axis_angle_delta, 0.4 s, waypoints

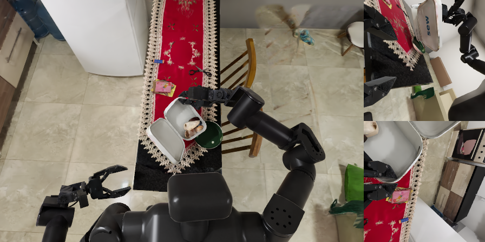R 529 28 158, 32 66 -68, 93 -7 37, 9. L 187 248 76, 30 -92 -26, -86 -15 -48, 80. Camera 33 41 1104, 38 -1 -93, 1 -100 2

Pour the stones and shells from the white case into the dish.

right position: 1.5 -4.6 1.5; rotation: 0.41 -0.29 -0.87 13.3; gripper: 0.0
left gripper: 8.0
